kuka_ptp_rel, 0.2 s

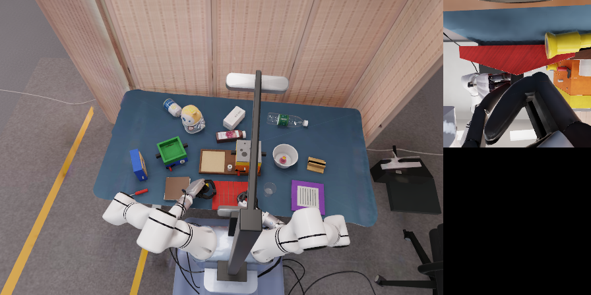R joints 14 -112 4 -64 -135 65 -103, 276 -78 64, 87 -2 -49, 2 100 -1, 18, tips -16 95 118, -32 111 145, -32 73 91, -46 74 76, -62 80 65. L joints -23 -99 5 -93 73 67 -4, 275 79 62, -1 -97 -26, 100 -1 1, 17, tips 15 92 114, 41 111 145, 35 74 84, 48 75 70, 64 78 60. Camera -183 38 1301, 49 1 -87, 4 -100 1

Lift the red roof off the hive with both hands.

R: PTP_REL {A1 -0.59, A2 -1.72, A3 -0.11, A4 2.80, A5 -0.36, A6 1.38, A7 -0.15}
R: GRIP(0.0)
L: PTP_REL {A1 0.01, A2 -1.15, A3 0.26, A4 2.83, A5 1.28, A6 -0.15, A7 -2.19}
L: GRIP(0.0)
